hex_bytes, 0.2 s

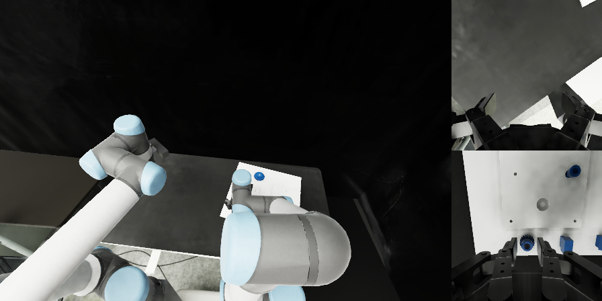R 83 924 484, 1 100 0, 95 -1 -30, 27. L -273 657 472, 0 100 3, 71 2 -70, 85. Camera 964, 2 71 70, 100 -3 0

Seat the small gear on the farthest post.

8008007FE800800800AD3800800800800800800004
